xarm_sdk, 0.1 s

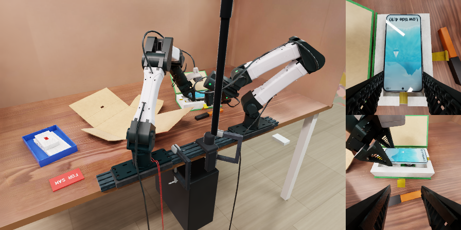R 198 -183 81, 80 -16 -58, -20 -98 0, 56. L 334 -158 53, -10 -50 -86, -97 23 -2, 71. Camera -592 453 565, 76 -42 -49, -48 -88 0
right.set_servo_cartesian([197.8, -182.9, 80.6, -179.7, -54.6, -11.8])
right.set_gripper_position(535)
left.set_servo_cartesian([334.2, -158.0, 53.4, -178.7, -30.7, -104.2])
left.set_gripper_position(683)

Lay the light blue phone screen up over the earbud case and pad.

right.set_servo_cartesian([197.6, -183.0, 80.9, -179.6, -54.6, -11.9])
left.set_servo_cartesian([333.9, -154.4, 49.2, -179.3, -30.5, -103.3])
left.set_gripper_position(278)
